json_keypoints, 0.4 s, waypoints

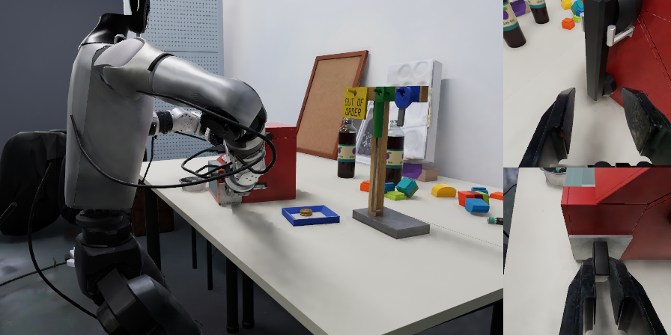R 230 -7 39, 14 84 -52, 99 -17 0, 12. L 349 206 106, 54 -76 -35, -81 -59 2, 41. Camera -95 -803 259, 42 89 -19, 91 -42 -1
{"right": {"points": [213.0, -107.6, 101.1, 214.3, -3.9, 38.7, 245.8, -9.2, 38.7]}, "left": {"points": [283.6, 297.6, 148.0, 324.2, 188.3, 106.4, 373.5, 224.1, 105.1]}}

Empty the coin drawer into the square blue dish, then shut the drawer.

{"right": {"points": [212.4, -104.7, 100.8, 194.7, 2.3, 38.6, 263.5, -9.4, 38.1]}, "left": {"points": [283.8, 297.5, 147.9, 324.2, 187.9, 106.5, 374.0, 224.1, 105.2]}}
